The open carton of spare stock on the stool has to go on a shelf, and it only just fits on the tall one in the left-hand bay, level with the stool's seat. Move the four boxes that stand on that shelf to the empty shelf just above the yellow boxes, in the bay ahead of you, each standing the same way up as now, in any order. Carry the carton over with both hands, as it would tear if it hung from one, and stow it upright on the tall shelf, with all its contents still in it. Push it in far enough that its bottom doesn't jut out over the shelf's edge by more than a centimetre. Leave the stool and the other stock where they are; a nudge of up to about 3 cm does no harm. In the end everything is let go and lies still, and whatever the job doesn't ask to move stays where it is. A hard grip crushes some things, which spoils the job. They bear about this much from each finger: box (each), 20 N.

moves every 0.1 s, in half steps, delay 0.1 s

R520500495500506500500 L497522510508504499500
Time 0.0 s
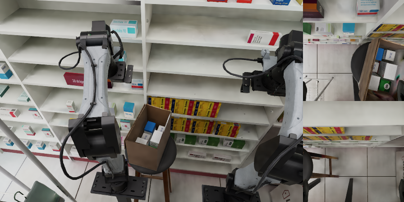C547 R592621377505588547599501488098 L467624392505590543600499491098

R541500489500512500500 L493544521518508499500
R555500484500516498500 L492566531526512498500
R557500484500516498500 L489562545538514497500
R549500488500512500500 L492548557544516497500
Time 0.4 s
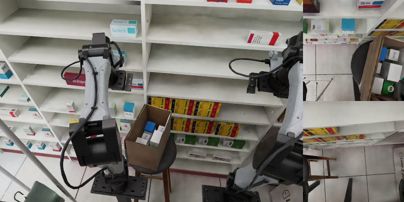C547 R598622375509588546598500480098 L466635392507589545599498489098

R549498488500512500500 L493544565550518496495
R549496490502512500500 L493542569552520496495
R547492491502510498500 L493540567550520496500
R545488491504510498500 L493538567552520494500
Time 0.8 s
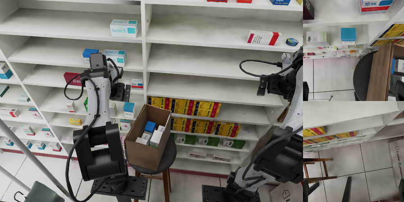C547 R608623372514590542595500469098 L464651398513581557598497483094

R546486493506510498500 L495536569554520494500
R544486493506510498500 L495534565554520494500
R530484500506504498500 L497534562552520496495
R515484507506500496500 L497538562550518496495
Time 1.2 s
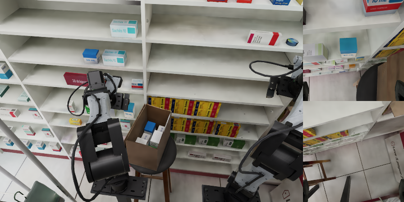C547 R615624369517590540592500462098 L463664404520569569597495477092

R505484510506496498500 L498544558548518497500
R503484508506496498500 L498522548542514497500
R503484508506496498500 L497518546542512499500
R501484508506496498500 L497522544544512499500
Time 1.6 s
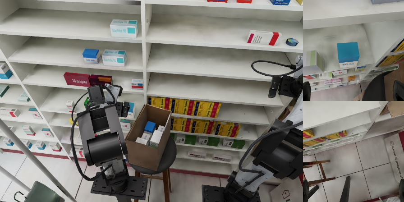C547 R615623370517590541593500462098 L462675409526560576596495472089

R500488506506498498500 L499544538542510497500
R500494504 L498532530534508498500
R502496502 L500520532536506499500
R502496502 L499510536540506501500
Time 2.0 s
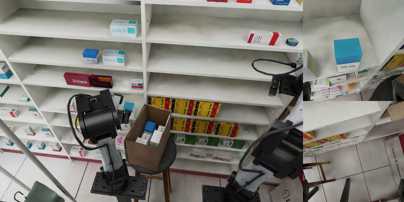C547 R615622370517589543593500463098 L463687411529554579595494469089

L500526528534504500500
L501524520530504498500
L499496520530504500500
L499486520528504502500
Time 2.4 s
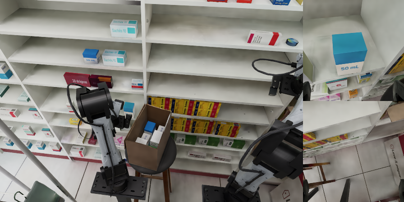C547 R616622370517589543593500463098 L463697413531547582595495468089

L499490516524504500500
L501502510518502499500
L502506506514502499500
L502500506516502499500
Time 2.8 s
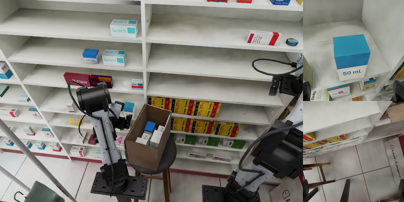C547 R616622371517588543593500463098 L463699414531542585594497467089

L502498506514502499500
L502500506512504499500
L504500506512504499500
L504498506512504499500
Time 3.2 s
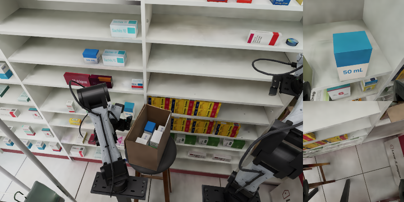C547 R616622371517588543593500463098 L463702415531539587595498467089

L502496504510504499500
L502488504508504499500
L502486504508504499500
L502490502506504500500
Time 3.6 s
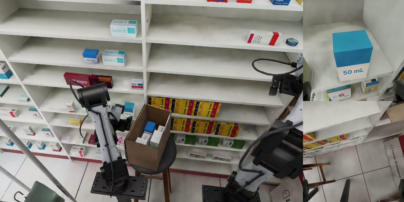C547 R616622371517588543593500463098 L463702415531538587595499467089

L502490502506502500500
L502492502
L500496500
hold
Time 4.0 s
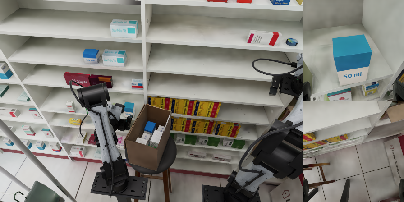C547 R616622371517588543593500463098 L464701416532535588594500466089

L502504498
L500506498
L500504498
hold
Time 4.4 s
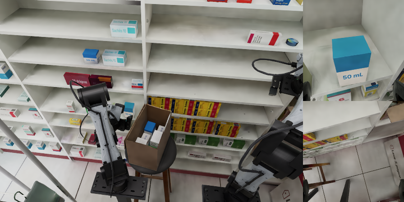C547 R616622370518588544593500463098 L464701416532535588594499466089

hold
L503512516498496500500
L508522533498490500500
L514522553500490500495
L516516559502490500495
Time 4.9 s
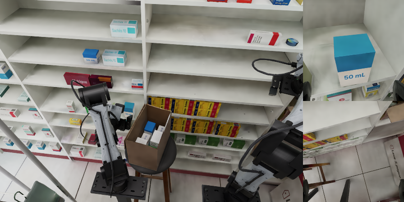C547 R616622370518588544593500463098 L464703418531536588595498468088

L507502548504490502500
L503500542504490502500
L503502536504492502500
L507504536
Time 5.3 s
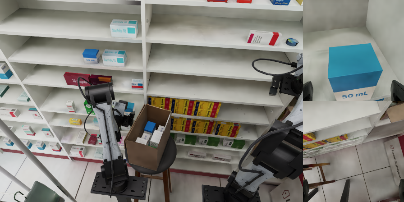C547 R616622370518588544593500463098 L466705425529534589595498470085

L506502530
L506500522
L503502514500498500495
L502506506498498500495
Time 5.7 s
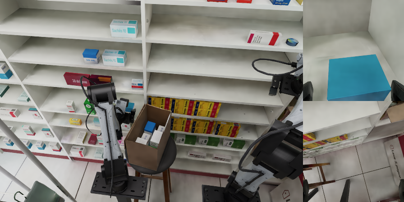C547 R616622370518588544593500463098 L467704429528532590596499471084

L502508504498498500495
L502506502498498500495
L502506504498498500495
L504502504500498500495
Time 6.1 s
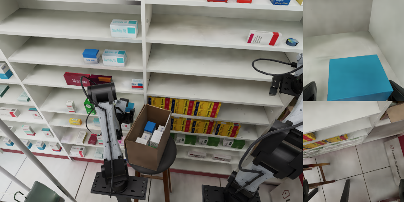C547 R616622370518588544593500463098 L467705429528532590596499471076

L502502502500500502495
L500502500500500500495
L498500500500500500495
L498500500500500500495
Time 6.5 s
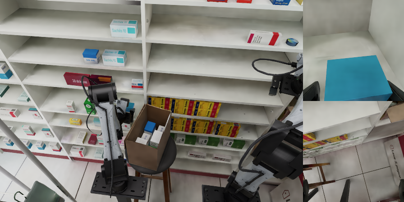C547 R616622370518588544593500463098 L468705430527533590596499471069

L498500500500500500495
L500500500500500500495
L500500500500500500495
L500500500500500500495
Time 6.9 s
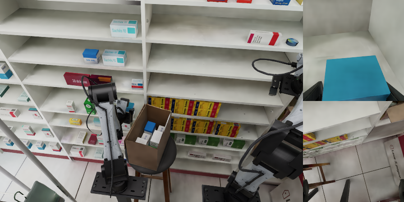C547 R616622370518588544593500463098 L468705430527533590596499471061

L500500500500500500495
L500500500500500500495
L500500500500500500495
L500500500500500500495
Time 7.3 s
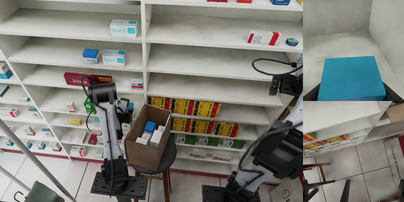C547 R616622370518588544593500463098 L468705430527533590596499471053

L500500500500500500495
L500500500500500500495
L500500500500500500495
L500500500500500500495
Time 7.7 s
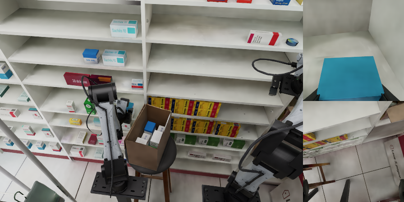C547 R616622370518588544593500463098 L468705430527533590596499471048

L500500500500500500495
L500500500500500500495
L500500500500500500495
L500488496500500500508
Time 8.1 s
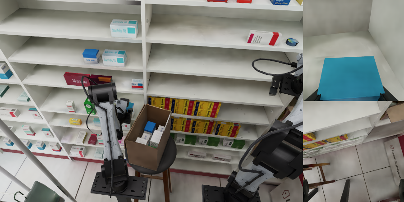C547 R616622370518588544593500463098 L468705430527533590596499471047

L499476490
L499476490
L502478494
L500478500
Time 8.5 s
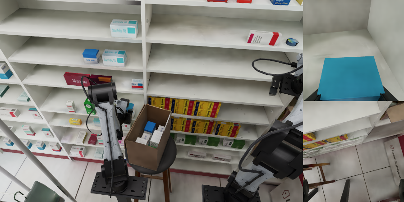C547 R616622370518588544593500463098 L468705428528534590596498471047

L500480502
L500480502
L500478502
L500480502
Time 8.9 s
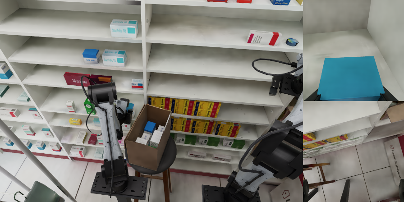C547 R616622370518588544593500463098 L468704428528534590596498471047

L500486502
L500494500
hold
hold
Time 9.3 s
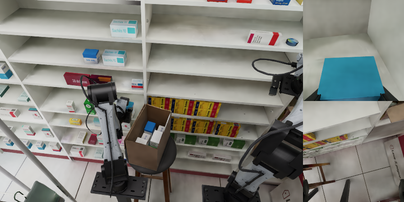C547 R616622370518588544593500463098 L468702429528533590596499471047

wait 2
L492490478498502502500
L483480455496506502500
L471458430494508504500
L466442420494510504500
L481412435494508504500
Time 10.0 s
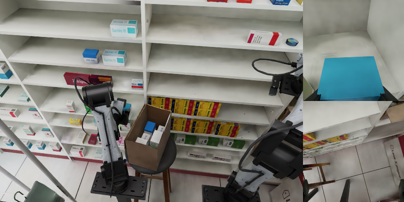C547 R616622370518588544593500463098 L464697421527535590596499471047

L497394456492508503500
L510386475490504499500
L511396479482500495500
L509410485475496492500
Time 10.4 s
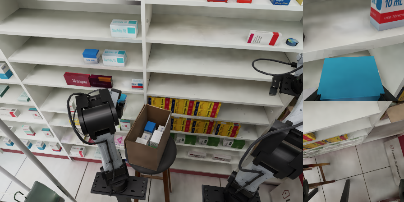C547 R616622370518588543593500463098 L462668415527528592595506470047

L509410489473494490500
L531418488473490490500
L555424486473488490500
L573460485475488490500
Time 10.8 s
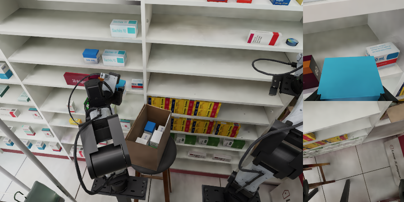C547 R616622370518588543593500463098 L467646414527529592595505470047

L569490487477484492500
L564510491479480493500
L540512499486480497500
L538502501492480499500
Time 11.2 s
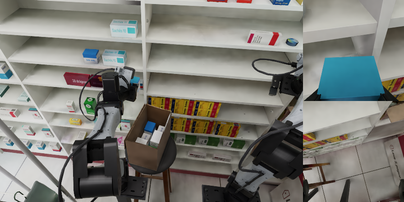C547 R616622370518588543593500463098 L483645411529536589595500469047

L544496503498478500500
L560494502500480500500
L548492504502482500500
L541492507502478500500
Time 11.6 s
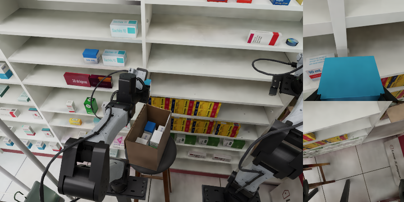C547 R616622370518588543593500463098 L493645409528538588595500470047

L545490511504478500500
L563488509504480500500
L549480514508482497500
L547470517510478495500
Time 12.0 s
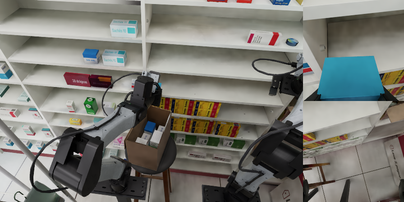C547 R616622370518588543593500463098 L506648407525541588596501472047

L553470516512478495500
L571470513510480495500
L557474514510482495500
L553474514510480495500
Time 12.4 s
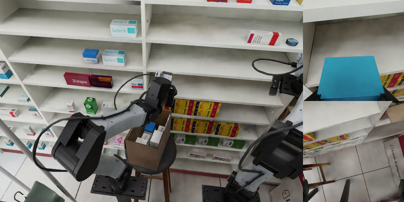C547 R616622370518588543593500463098 L516648406523540589597502474047

L559474514510480493500
L573476511510480495500
L563478509510484495500
L559480510510482495500
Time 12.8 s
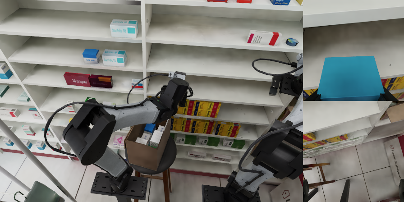C547 R616622370518588544593500463098 L528647405520539590597502477047

L561482510508482495500
L575482507508482495500
L562488503506484496500
L560494502504484498500
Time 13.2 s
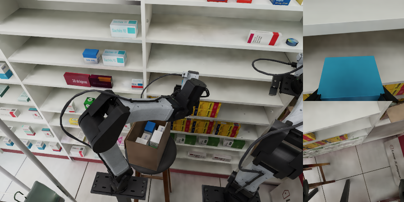C547 R616622370518588544593500463098 L540645405519537591598500480047

L560500502504482502500
L574500501504484502500
L562504497502486504500
L558506504502486504500
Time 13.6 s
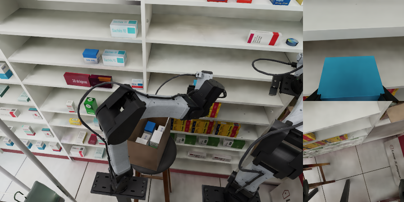C547 R616622370518588544593500463098 L554644404517535592598499482047

L561506510504484504500
L575508511504484504500
L552512504502488506500
L538516527502488506500
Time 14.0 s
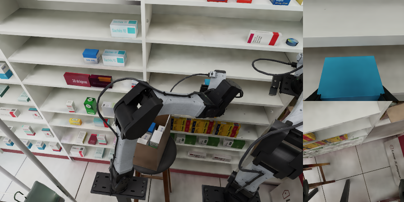C547 R616622370518588544593500463098 L564643405515535593599498484047

L522516551504488506500
L522516557504488506500
L512522559504490506500
L510520553504492506500
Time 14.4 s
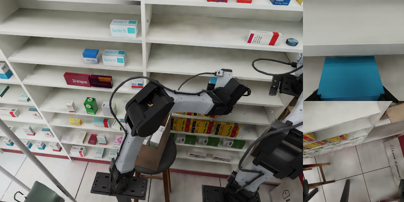C547 R616622370518588544593500463098 L570645411513534593599499487047

L512516549504494504500
L513514543504496502500
L512514533
L510518523
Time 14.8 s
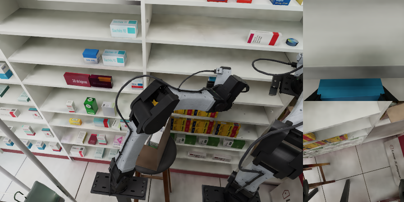C547 R616622370518588544593500463098 L570647416511534593599499488047

L509522517
L507526516
L507532514
L503538514502496506500
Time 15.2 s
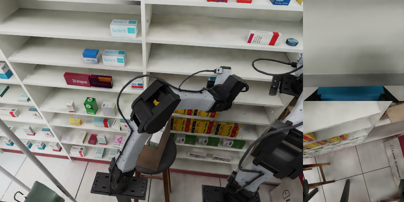C547 R616622370518588544593500463098 L572647417512533594599498488047

L501540514500496506500
L499536512500496506500
L497532510500496506500
L497530510500496506500
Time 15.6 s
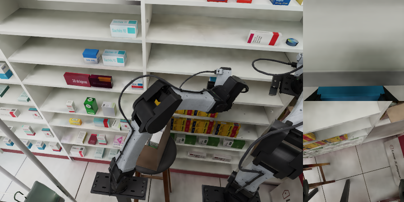C547 R616622370518588544593500463098 L572648417512532594599498488047

L497530510499496508500
L497530510499496508500
L497526508501496508500
L498514506
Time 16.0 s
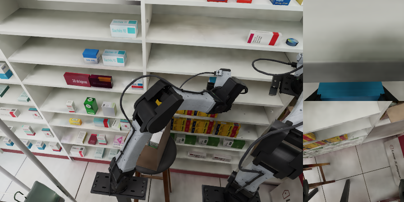C547 R616622370518588544593500463098 L572652418511533594599500488047

L498498504
L496496502
L496496502
hold
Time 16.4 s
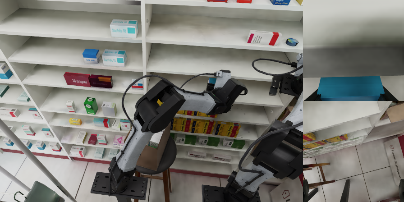C547 R616622370518588544593500463098 L572652418510533594599501489047

hold
hold
hold
hold
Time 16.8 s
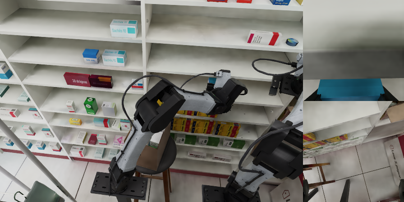C547 R616622370518588544593500463098 L572652418510532594599501489047

L502500500498500498523
L502500500498500498523
L502500500500500498513
hold
